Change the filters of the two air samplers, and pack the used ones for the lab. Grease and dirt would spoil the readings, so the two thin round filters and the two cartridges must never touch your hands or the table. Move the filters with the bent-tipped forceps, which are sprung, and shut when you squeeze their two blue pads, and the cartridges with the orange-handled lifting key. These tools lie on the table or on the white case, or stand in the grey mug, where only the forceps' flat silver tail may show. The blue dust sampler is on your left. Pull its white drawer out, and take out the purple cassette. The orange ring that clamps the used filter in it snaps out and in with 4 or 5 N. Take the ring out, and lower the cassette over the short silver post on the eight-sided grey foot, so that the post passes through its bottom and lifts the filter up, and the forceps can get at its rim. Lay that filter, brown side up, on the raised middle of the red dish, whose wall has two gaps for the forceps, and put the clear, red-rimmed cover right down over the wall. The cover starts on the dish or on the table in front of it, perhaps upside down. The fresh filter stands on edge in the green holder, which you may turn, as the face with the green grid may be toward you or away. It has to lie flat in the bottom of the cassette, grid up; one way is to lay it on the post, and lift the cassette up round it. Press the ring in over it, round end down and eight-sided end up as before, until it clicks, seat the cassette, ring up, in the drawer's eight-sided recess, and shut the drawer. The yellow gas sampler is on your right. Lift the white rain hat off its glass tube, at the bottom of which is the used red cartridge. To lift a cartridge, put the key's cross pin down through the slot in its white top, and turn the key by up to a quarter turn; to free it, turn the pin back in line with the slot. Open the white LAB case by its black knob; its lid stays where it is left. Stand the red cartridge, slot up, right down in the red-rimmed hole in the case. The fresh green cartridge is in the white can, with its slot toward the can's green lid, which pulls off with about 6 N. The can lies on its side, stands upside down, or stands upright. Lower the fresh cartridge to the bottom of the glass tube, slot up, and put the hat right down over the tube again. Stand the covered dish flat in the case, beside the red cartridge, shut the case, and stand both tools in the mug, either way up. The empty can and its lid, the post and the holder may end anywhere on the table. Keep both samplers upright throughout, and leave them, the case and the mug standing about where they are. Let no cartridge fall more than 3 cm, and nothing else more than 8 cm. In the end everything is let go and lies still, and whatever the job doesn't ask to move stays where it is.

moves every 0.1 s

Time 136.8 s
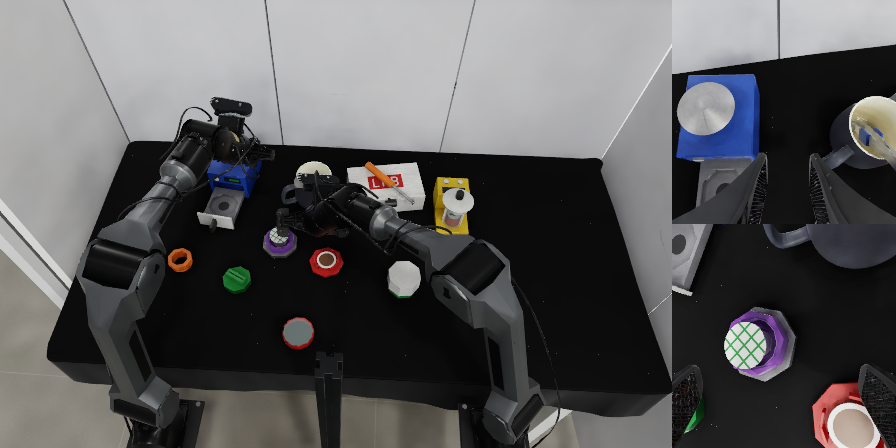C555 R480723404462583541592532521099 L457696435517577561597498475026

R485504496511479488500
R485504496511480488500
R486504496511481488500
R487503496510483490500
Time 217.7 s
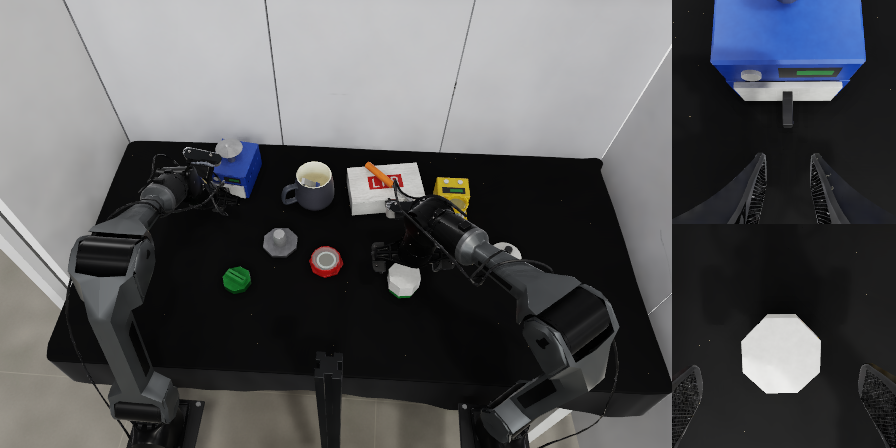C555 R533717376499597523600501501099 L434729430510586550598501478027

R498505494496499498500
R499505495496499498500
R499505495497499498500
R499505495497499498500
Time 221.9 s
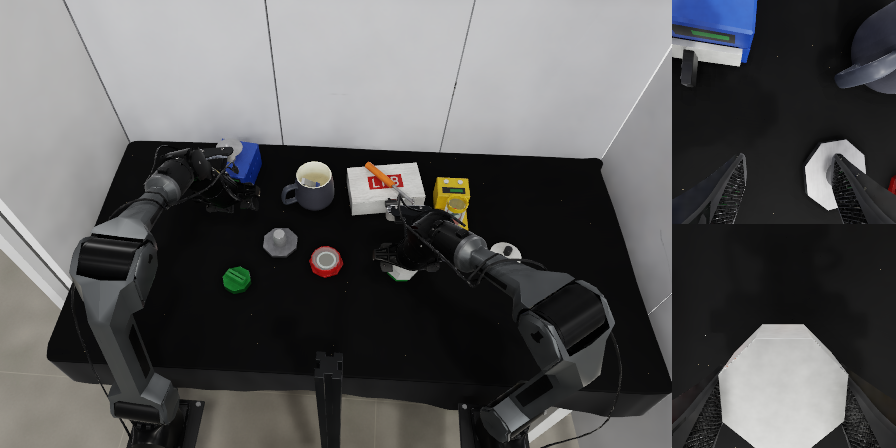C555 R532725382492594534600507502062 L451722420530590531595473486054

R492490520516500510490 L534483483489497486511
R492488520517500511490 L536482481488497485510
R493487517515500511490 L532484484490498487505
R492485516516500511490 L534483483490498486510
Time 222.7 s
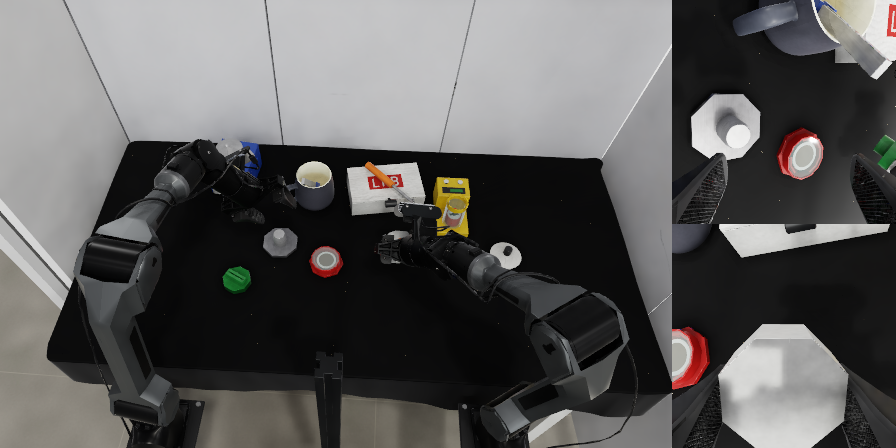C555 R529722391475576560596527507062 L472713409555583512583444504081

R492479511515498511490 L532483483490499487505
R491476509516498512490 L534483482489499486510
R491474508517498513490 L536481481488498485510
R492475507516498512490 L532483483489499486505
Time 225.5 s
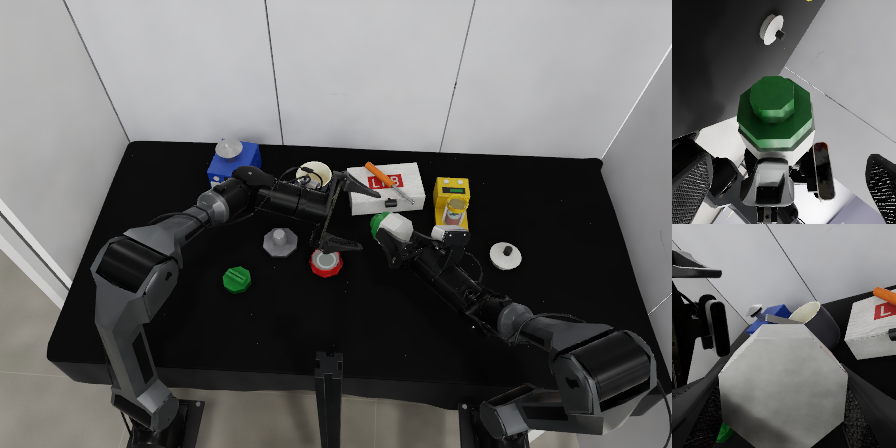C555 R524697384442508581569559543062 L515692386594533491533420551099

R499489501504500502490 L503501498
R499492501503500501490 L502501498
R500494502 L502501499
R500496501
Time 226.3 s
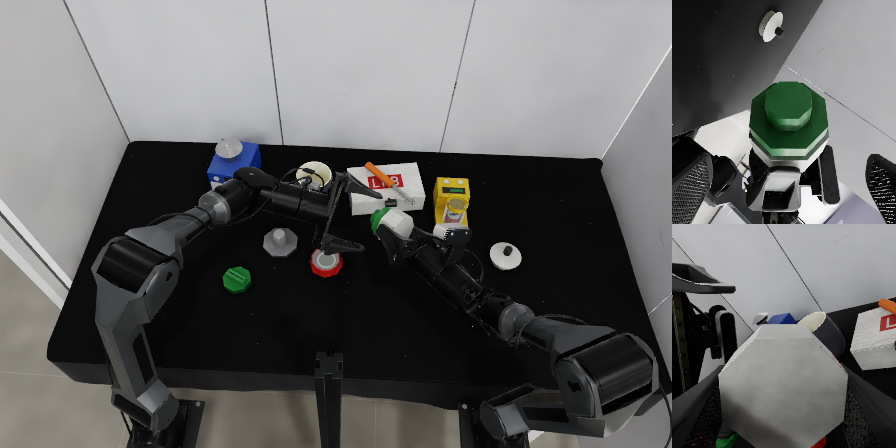C555 R524694385442505581568558545062 L516692385594533490533420551099

hold
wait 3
L514503500501501500477
L529507499501501500477
L531507498501501500489
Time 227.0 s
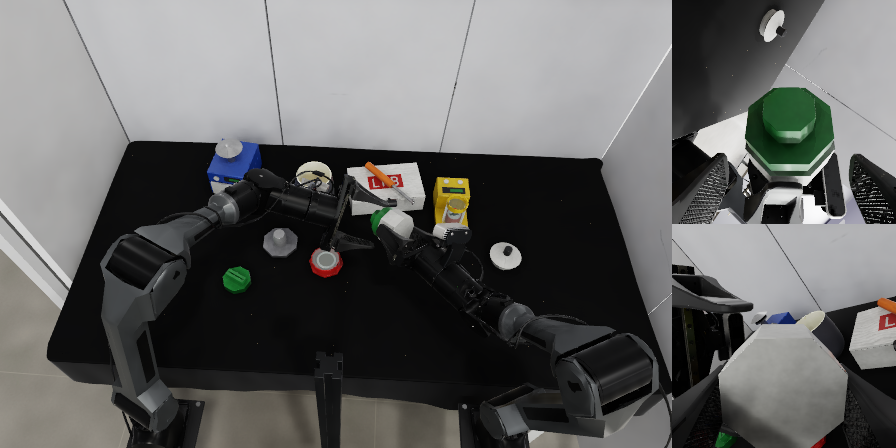C555 R524695385442505581568558545062 L520694385594533489534421550078

L526505499
L521503500
L516501501
L511501500
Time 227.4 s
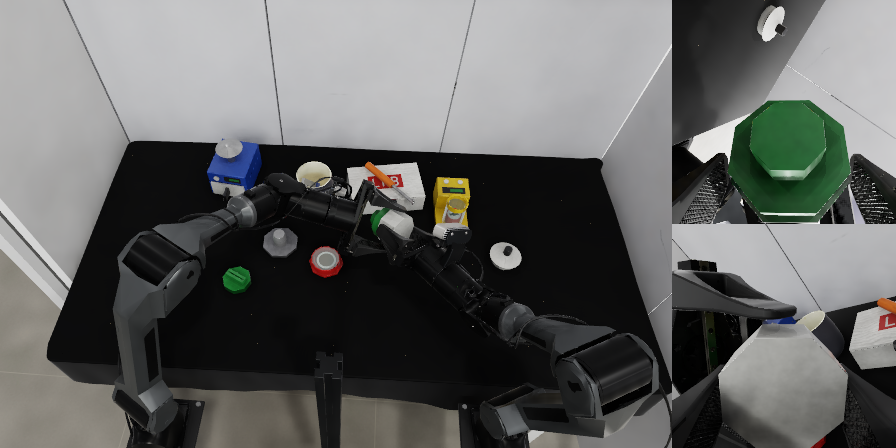C555 R524695385442505581568558545062 L528696384594533489534420550077

L506499501
L502498501
L501497501
L500497501
L500497501
L500497501
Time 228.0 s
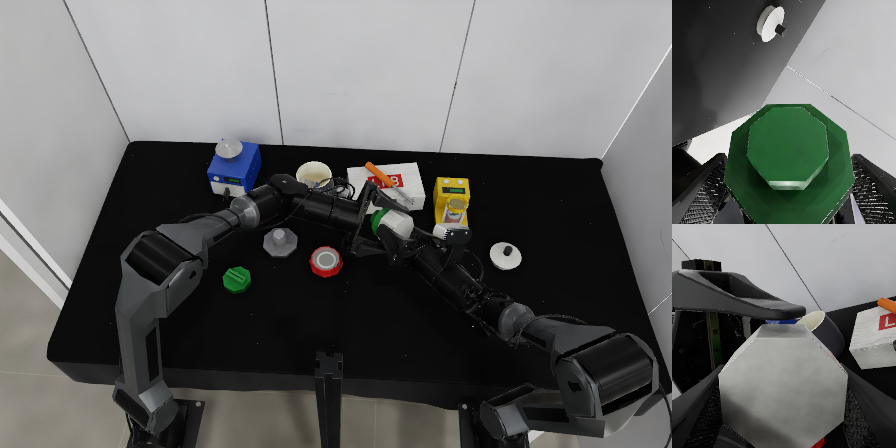C555 R524695385442505581568558545062 L529697384594533489534420550077

L500498501500500500477
L500498500500500500477
L500499500500500500489
L500500500500500500493
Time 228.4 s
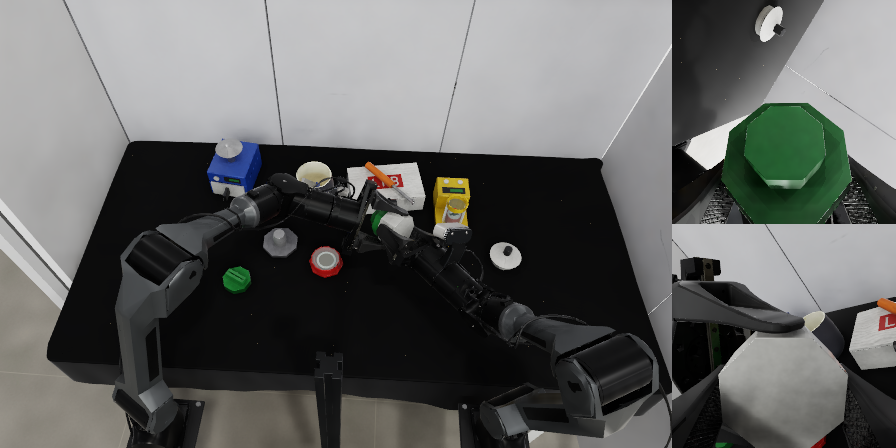C555 R524695385442505582568558545062 L530696384594533489534420550062

L500500500500500500493
L500500500500500500493
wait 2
R500501500500500500514
R500501500500500500514
R500501500500500500510
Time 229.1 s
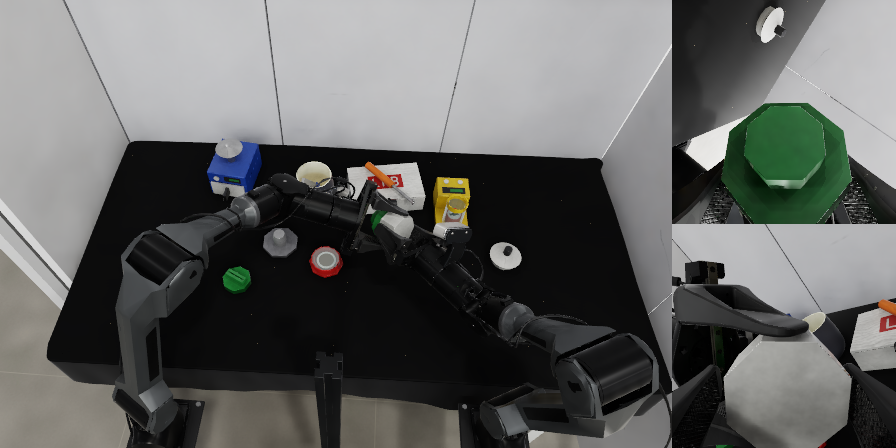C555 R524694385442505582568558545074 L530697384594533489534420550062

hold
R500502500 L500498499
R500502500
R500502500
R506502492
R511502485
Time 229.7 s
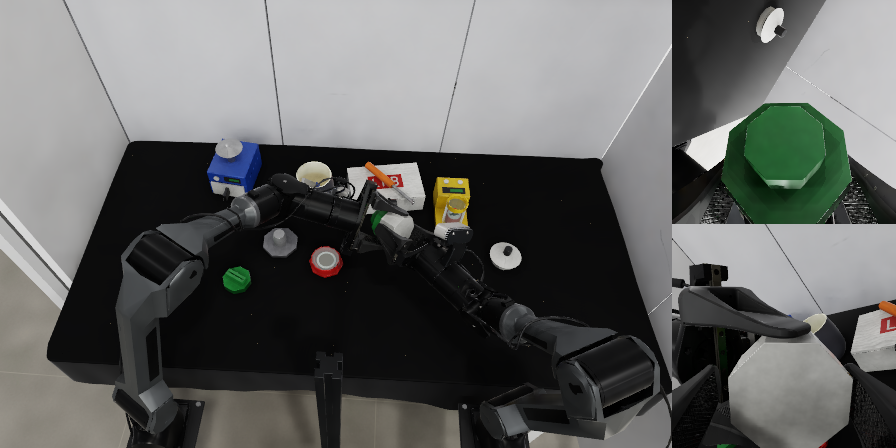C555 R525693384442504582568558545076 L530697384594533489534420550062

R513502482
R509504487
R508505489
R509506490
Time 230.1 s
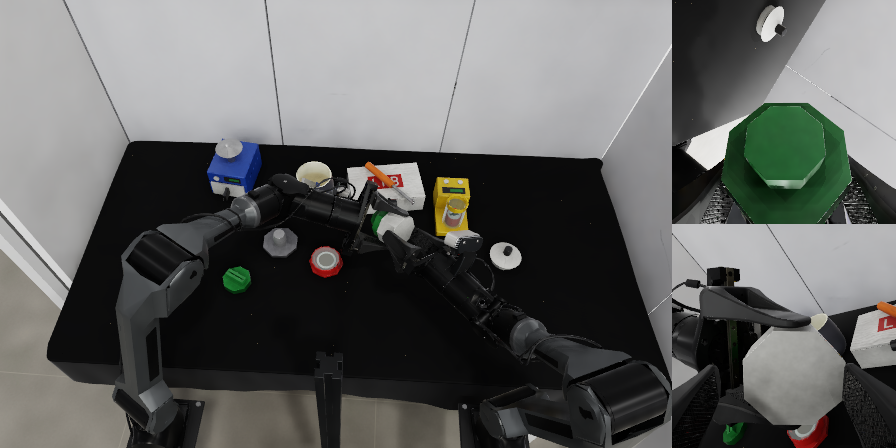C555 R528692379442502581567558546076 L530697384594533489534420550062

R509507490
R508507491497500498500
R507507492497501498500
R507508492497501498500
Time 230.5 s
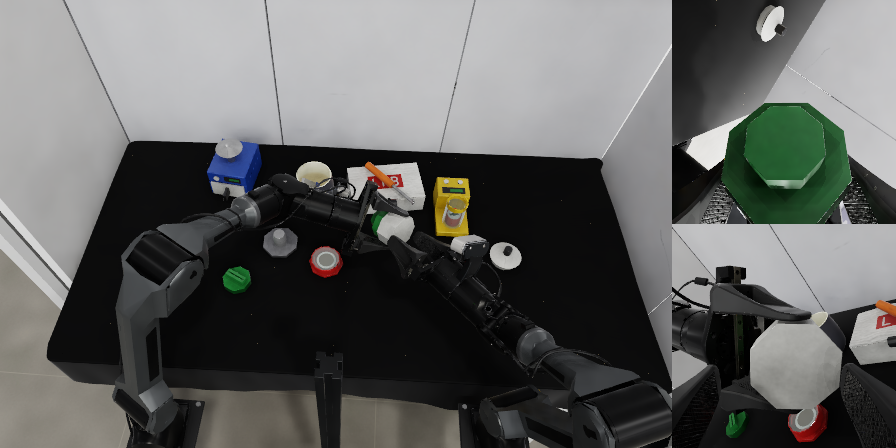C555 R529692376441502581567558547076 L530697384594533489534420550062

R508508492497501498500
R507508494497501499500
R504508496497501499500
R503508498
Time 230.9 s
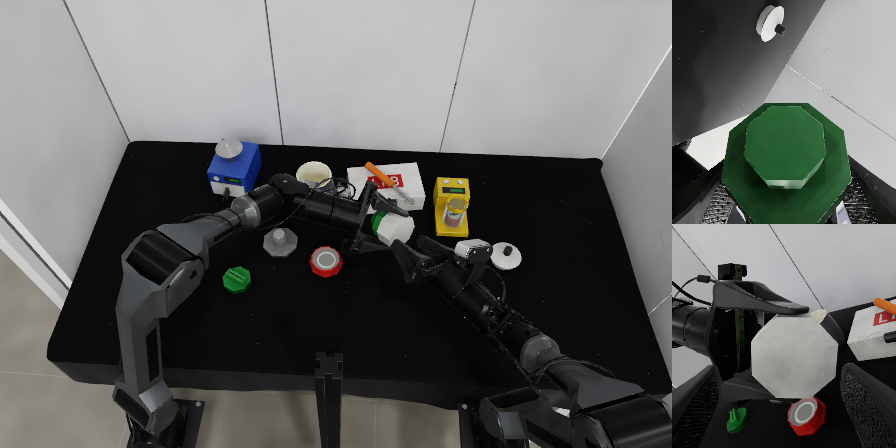C555 R530692375441503581567558547076 L530697384594533489534420550062

R503507499
R503507500
R503507500
R502506500
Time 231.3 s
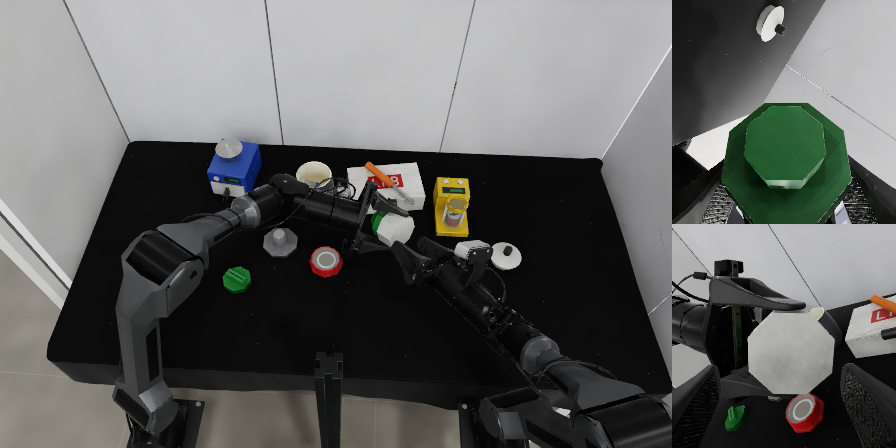C555 R531693374442504581568558545076 L530697384594533489534420550062

R502504500
hold
hold
hold
L496504500507503501490
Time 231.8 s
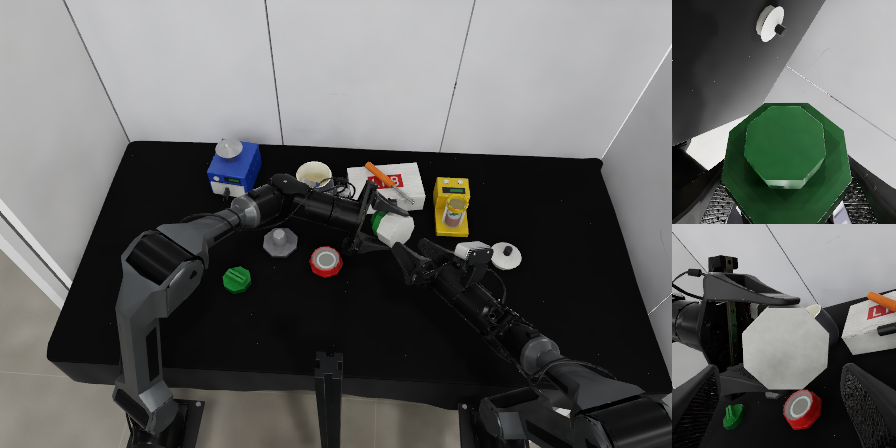C555 R531694374442505581568558545076 L530697384594533489534420549062

L493508499515506503490
L490512498521509504490
L489514496522510504490
L488515495522511504490
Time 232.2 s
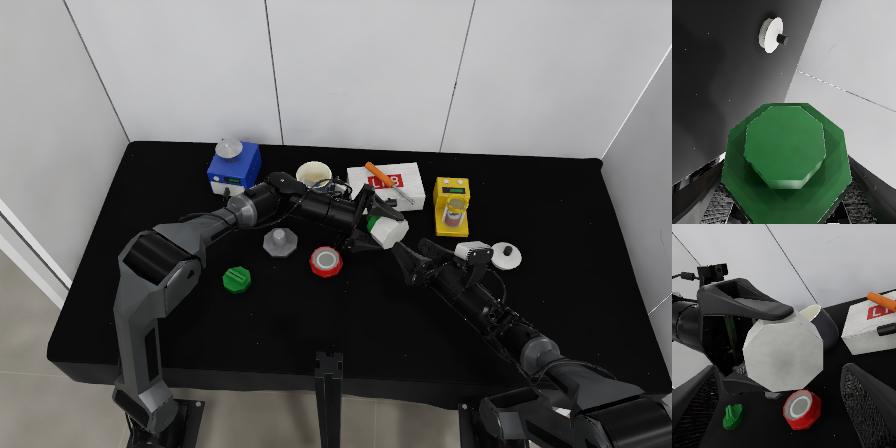C555 R531694374442505582568558544076 L527699385592538490539413531062

L488516494522512505490
L487516493522512505490
L487516493521513505490
L487516493521513504490
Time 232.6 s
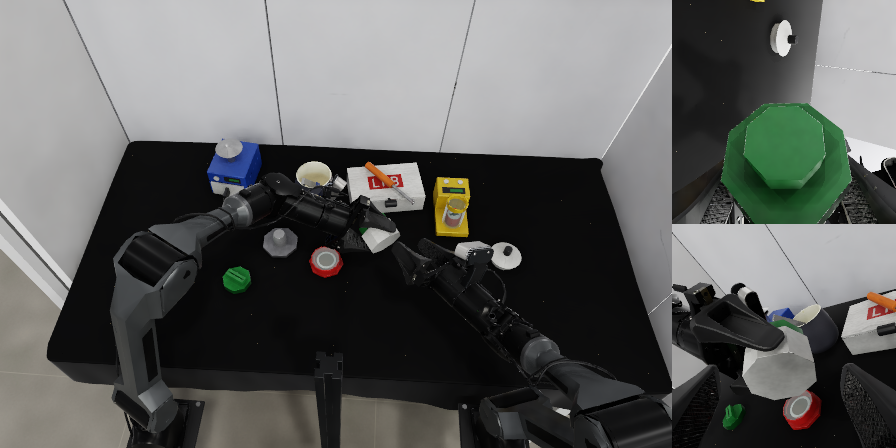C555 R531694374442505582568558544076 L523703384588545489545411499062

L487516494521513504490
L487516493520514504490
L486516493520514505490
L486516493520515505490
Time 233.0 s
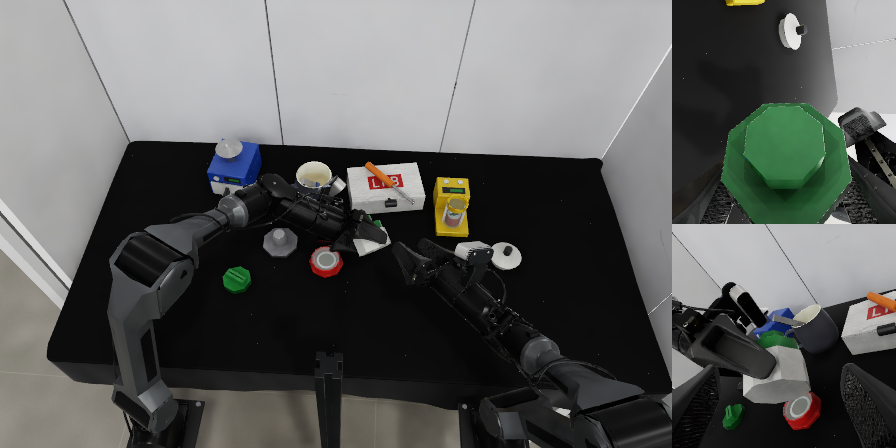C555 R531694374442505582568558544076 L519706383585551488546416471062

L486516493520515505490
L485516493519515504490
L485516493519515504490
L484516493519516504490
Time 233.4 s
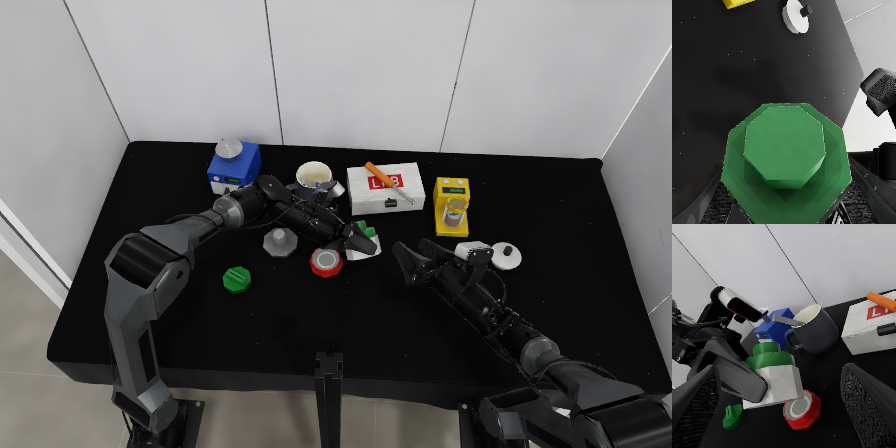C555 R531694374442505582568558544076 L515710382581557487542428445062

L485516493518517505490
L484516493518517505490
L484516493518517504490
L483516493517517504490
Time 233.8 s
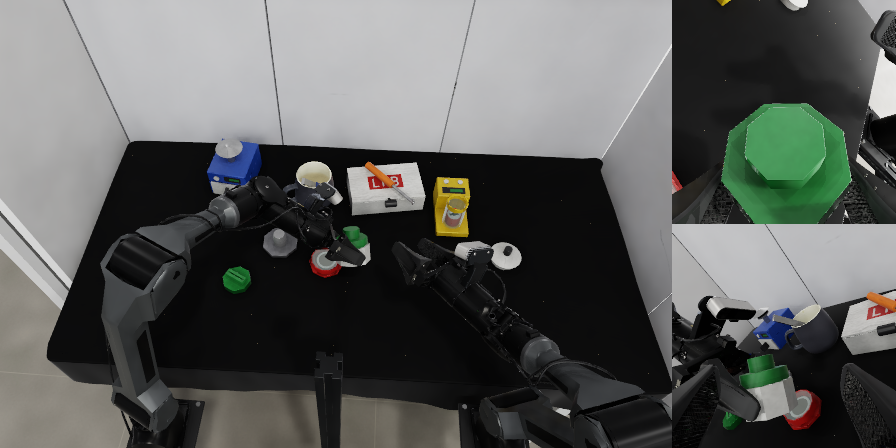C555 R531694374442505582568558544076 L510713381576563486532444424062

L483516493517517504490
L483515492516518505490
L483515492516518505490
L483515492516519505490
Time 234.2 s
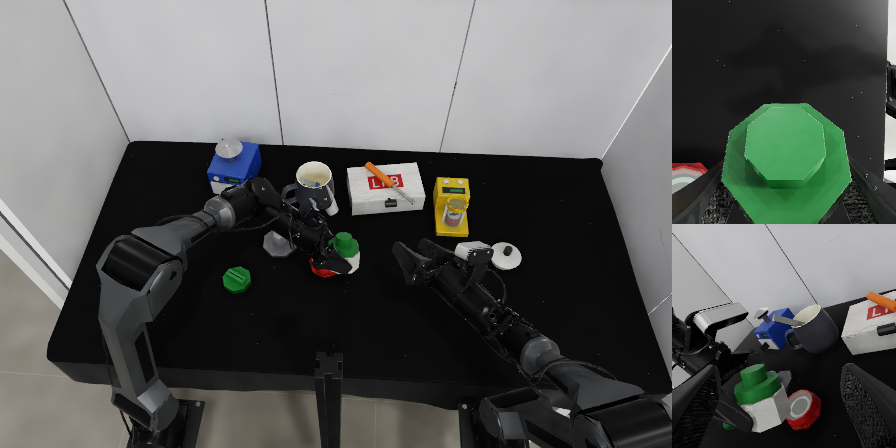C555 R531694374442505582568558544076 L505716380571569485518462409062

L482516492515519504490
R493502501503493496500 L482516493515519504490
R486505501505487493500 L482515492514519504490
R479505500508481491500 L482515492514520505490
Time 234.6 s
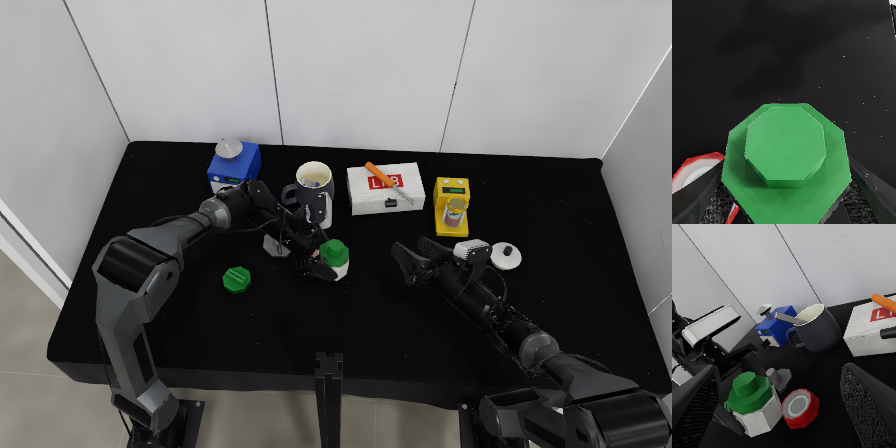C555 R530695375438505578568554550076 L500720379566574485498481402062

R475506500508479490500 L481515492514520505490
R476506500508478490500 L486512493508514504490
R477506500509479489500 L492508493503507502490
R477507500509479489496 L496506494499503501490
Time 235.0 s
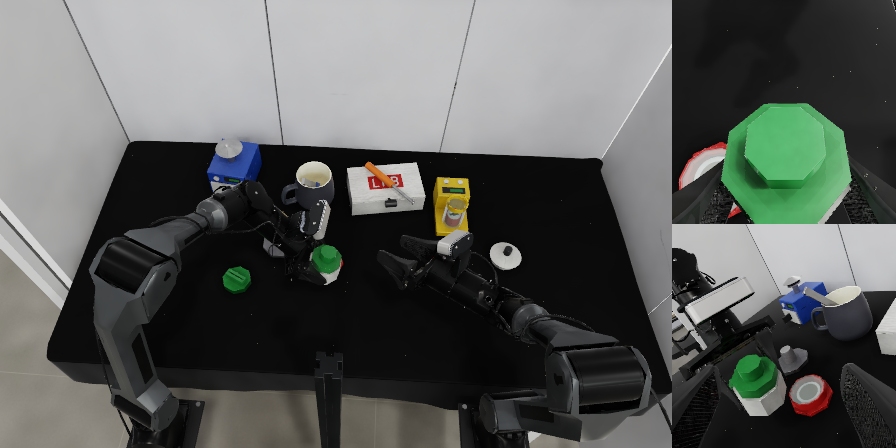C555 R523698375422509562560543568075 L496722378562577484484492402062

R477508500509479489500 L498505494
R478509500508479489500 L498505495
R478509500508479490500 L498505495497500501490
R479509500508479490500 L499505495
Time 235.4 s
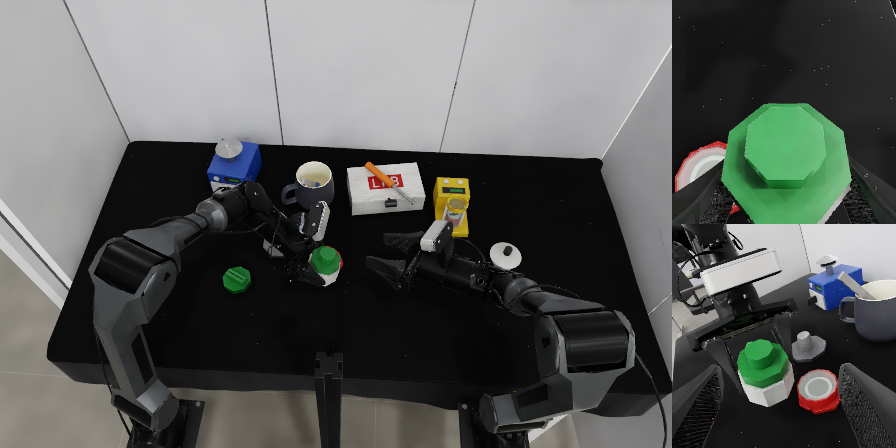C555 R517701376413513547549531581072 L496722377562577483484492402062

R478509499508478490500 L499503497
R484507498506484493500 L500502498
R485507497505486493500
R485507497505486494500
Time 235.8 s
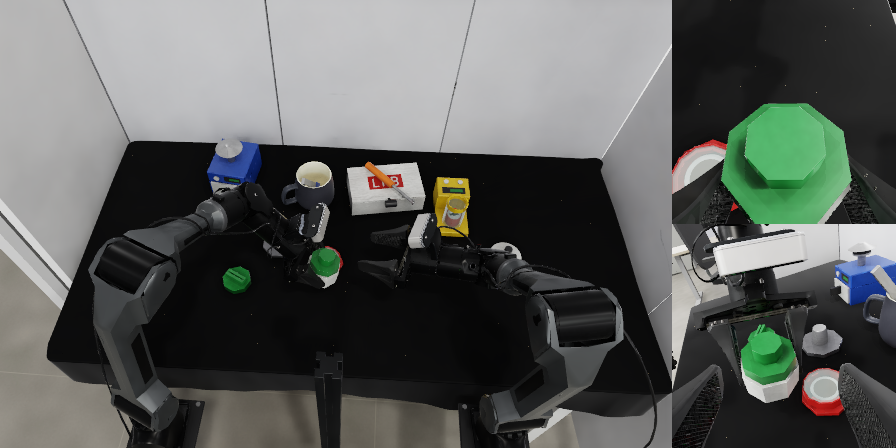C555 R512703377407520531535521591072 L495723376561577483484491402062

R485506498504486494500
R489505498503490496500
R490504497502491496500
R490505497502491496500
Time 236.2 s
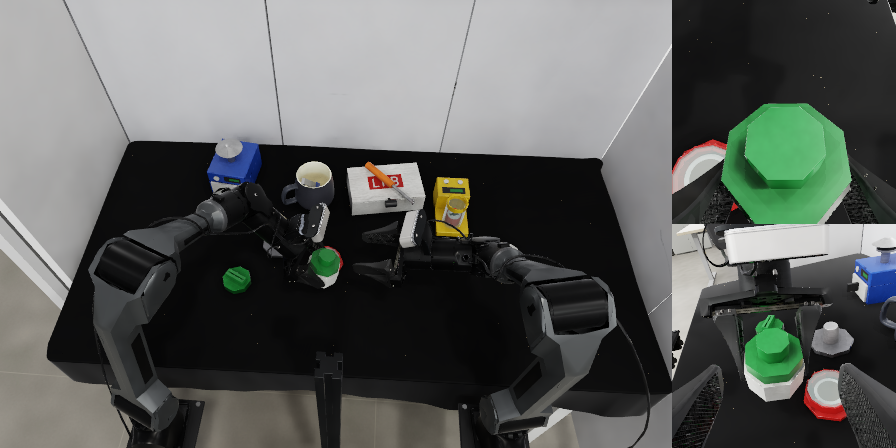C555 R509704377406524523526515595072 L495723376561577483484491402062

R489505498502490496500
R489506498502490496500
R490505498502491496500
R492503498501493498500
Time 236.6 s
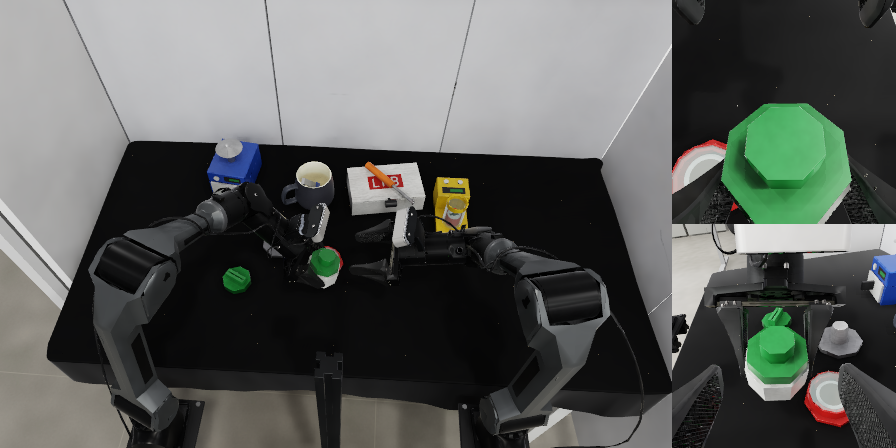C555 R506706377405528515519510598072 L495723376561577483484491402062

R495502498500496499500
R496502498499497500500
R496502498
R496501498
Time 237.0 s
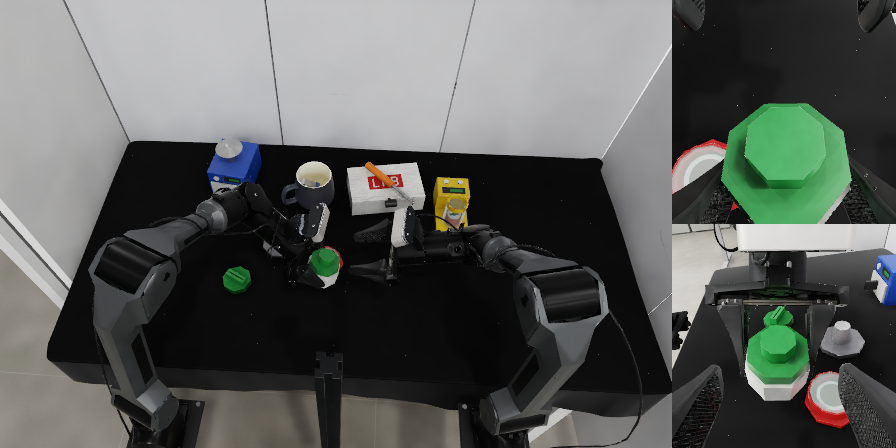C555 R506706377405528514517510598072 L495723376561577483484491402062

R497501497
R498501498
R498501499
hold
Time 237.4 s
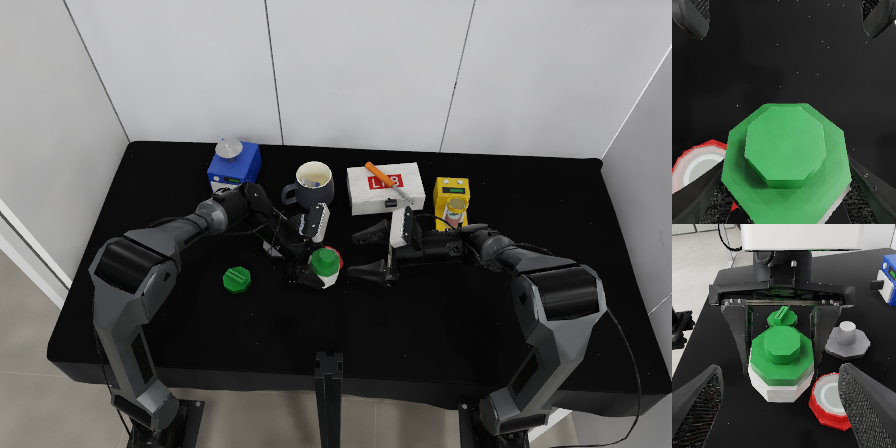C555 R505706376405528512516511598072 L495723376561577482484490402062

hold
hold
hold
R486504502499501500471
R472508504498501499471
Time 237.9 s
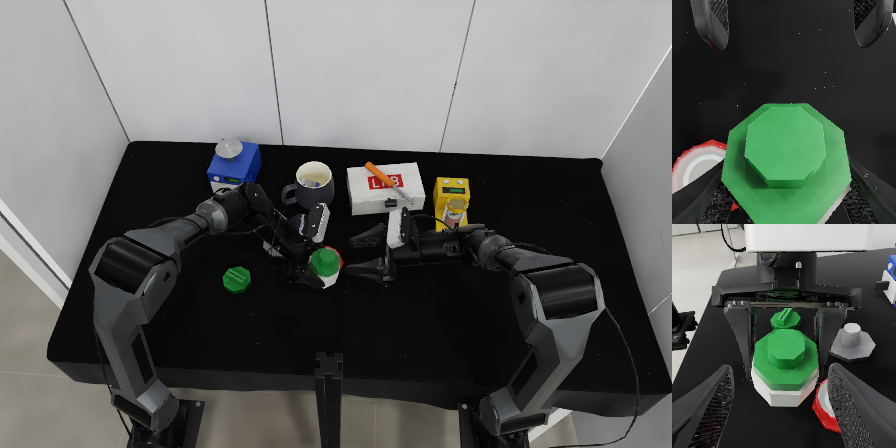C555 R502707376405528510514512598052 L495723376561577482484490402062

R471510506498502499485
R476509508499503499500
R480508508500504500500
R485505507501503500500
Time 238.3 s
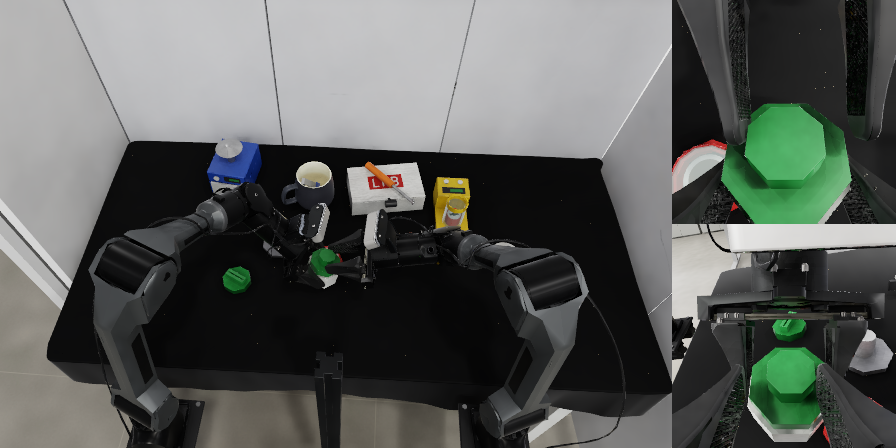C555 R494710376405528510515514598044 L495723376561577482484490402062

R490504507502503499500
R495502506502502499500
R498502505
R500501505
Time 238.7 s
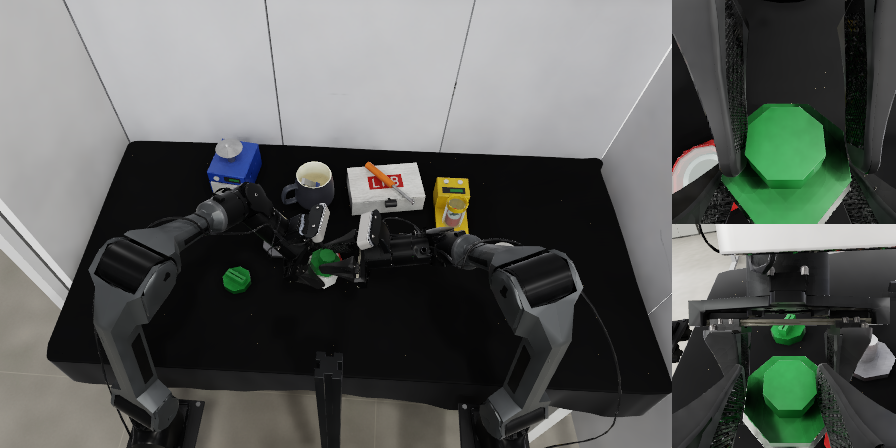C555 R492710377405528510515514598044 L495723376561577482484490402062

R501501504
R501501504
R501501504
R501501503501502499478
R501501502501501500478
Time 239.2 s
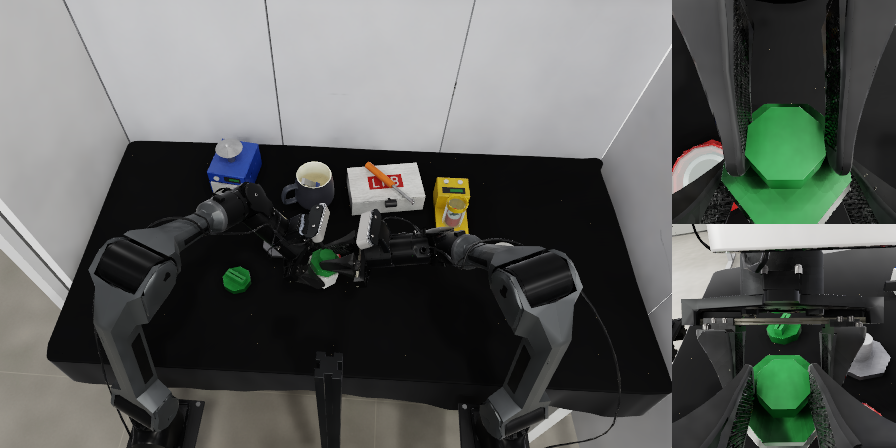C555 R492711378405529512516513598031 L495723376561577482484490402062

R500500501500500500489
R500500500500500500492
R500500501500501500492
R500500501500501500492
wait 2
R501498500
R502495501
R503493501
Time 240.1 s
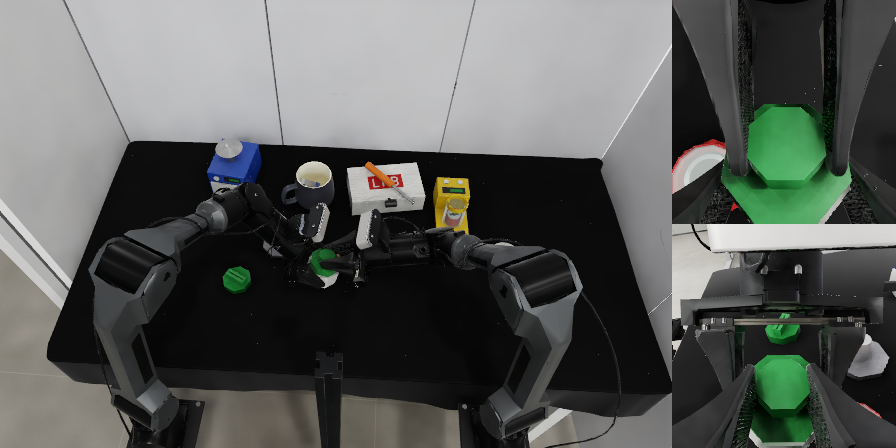C555 R492711378405529512517513598030 L495723376561577483484491402062

R503491501
R504485501
R505479501
R505474502
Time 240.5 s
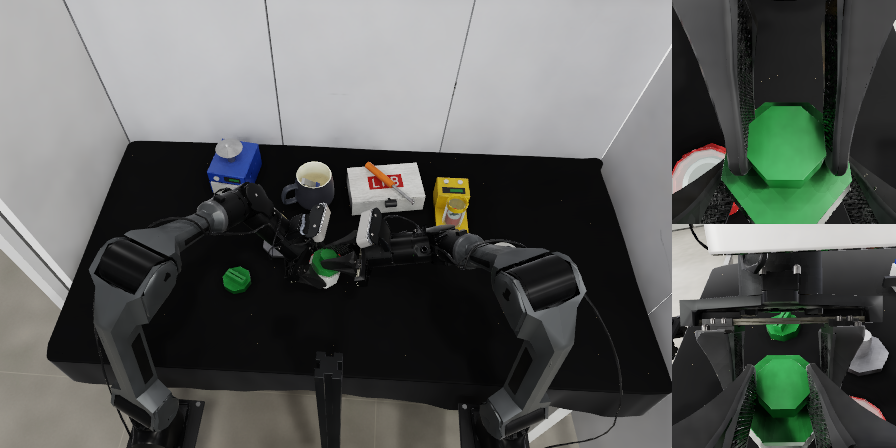C555 R493710378406532512517514598030 L496722376562576482484490402062

R506469503 L498501501
R504471503502499503490 L496502501
R503474503502499504490 L495504501
R502476503503500505490 L495506500
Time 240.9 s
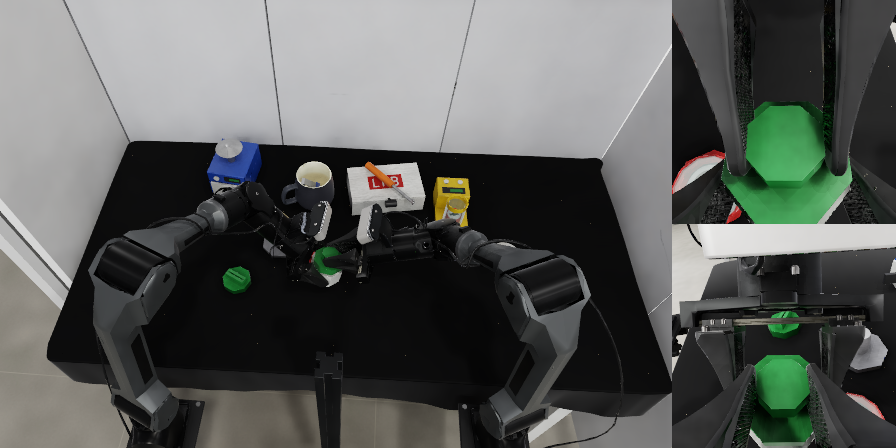C555 R493709378407534511517515597030 L497721376563576483484491402062

R502476503503500505490 L496505500
R502476503503500505490 L496505500
R502477503503500505490 L496505500
R501489500501500503490
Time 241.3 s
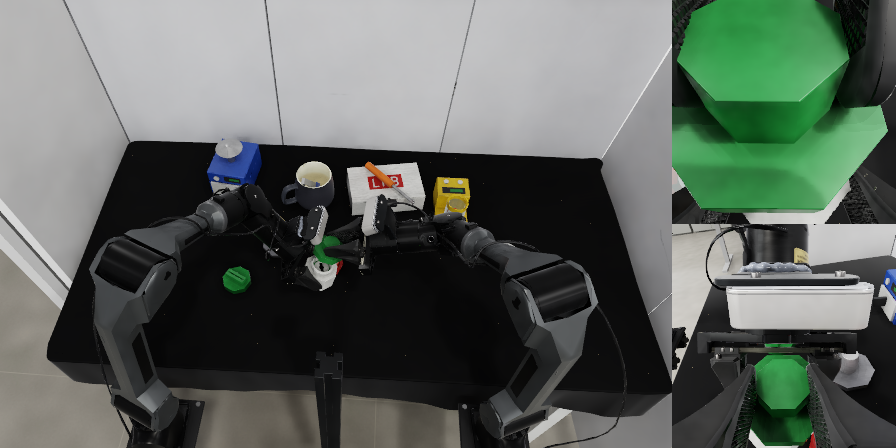C555 R494702379405529513517511598030 L494725376559578482484489402062

R500502497 L506493501
R499505497 L507491501501500497490
R500505497 L506492501
R500505498 L506493501
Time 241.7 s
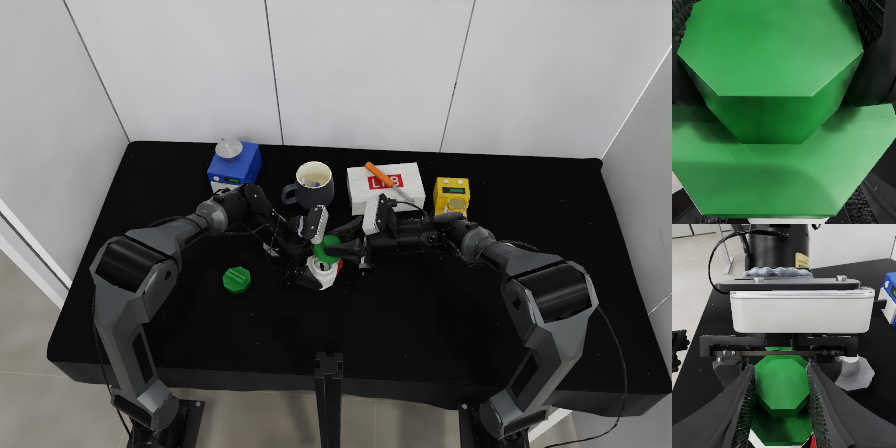C555 R494701379405528513517512598030 L494725376560578482484489402062

R500505498 L504494500
R499504498 L503496500
R500504499 L501497500
R500503500 L500498500
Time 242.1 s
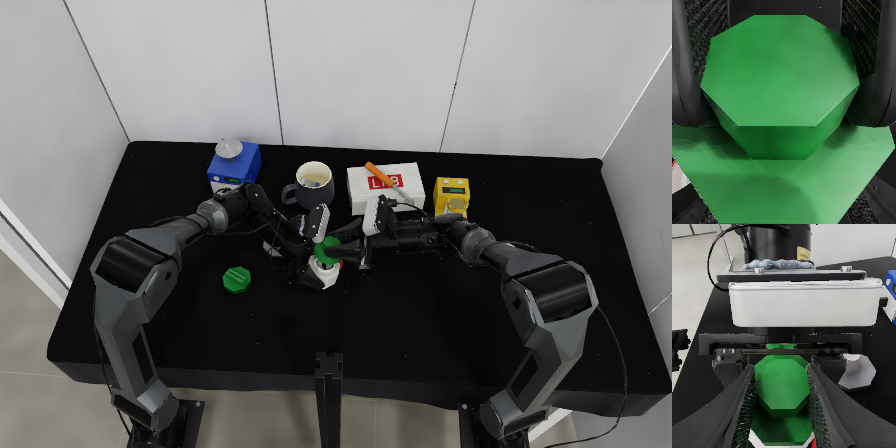C555 R494701379405528513517512598030 L495724376561577482484490402062

R500502500
R500502500
R500502500
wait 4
R515501499500505499490
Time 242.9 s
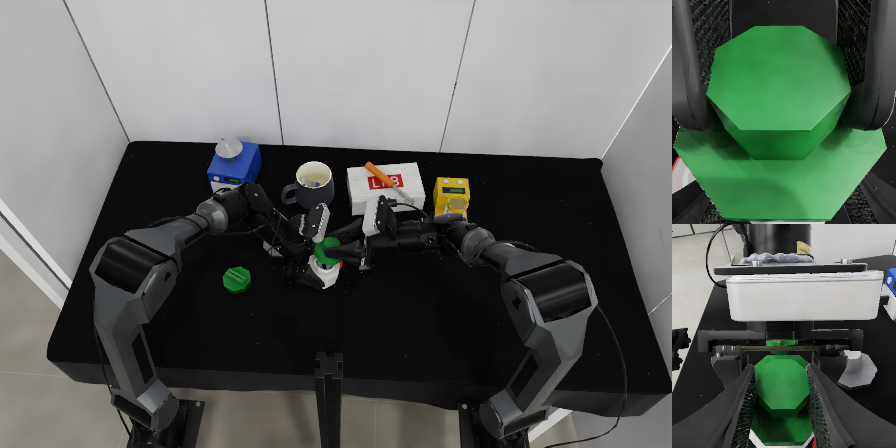C555 R494702379405529513517512598030 L495723376561577482484490402062

R530501498501509499490
R541500497502513498490
R530496500503510499490
R530496501504511499490
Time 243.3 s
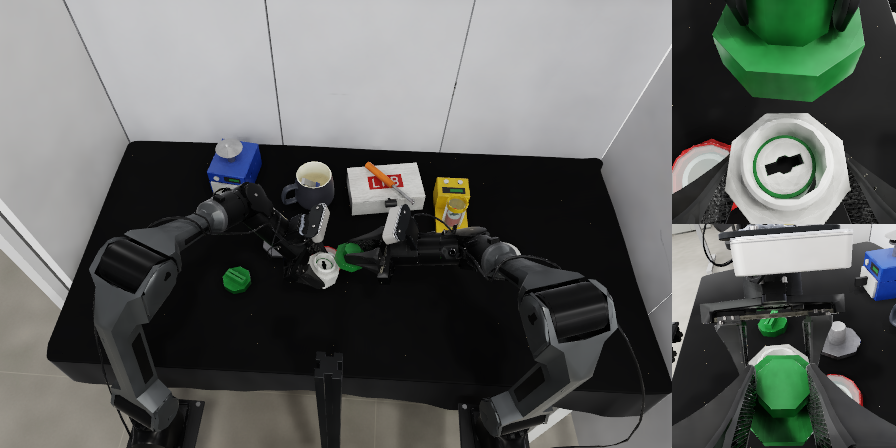C555 R505703376407531522527514595030 L495723376561577482484490402062

R535497501504513499490
R541497501504515498490
R543498501505517498490
R544498502505518498490
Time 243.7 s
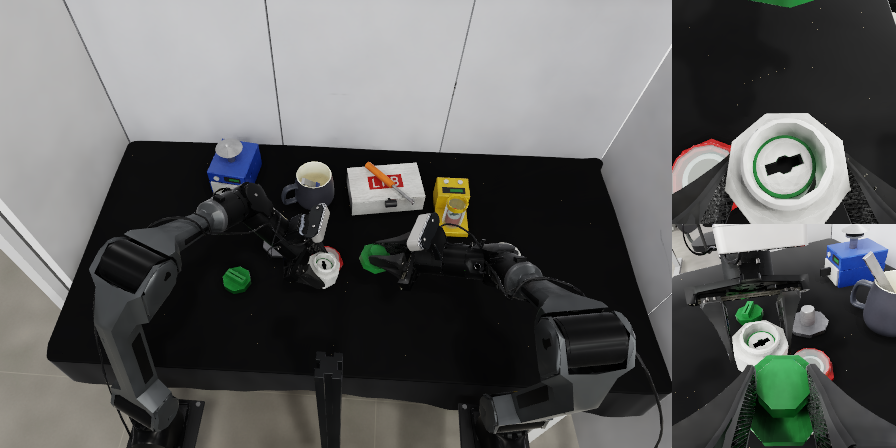C555 R517704375413532537543511590030 L495723376561577482484490402062

R538499502505516498490
R539499503505517498490
R541499503506519497490
R534499503505516497490
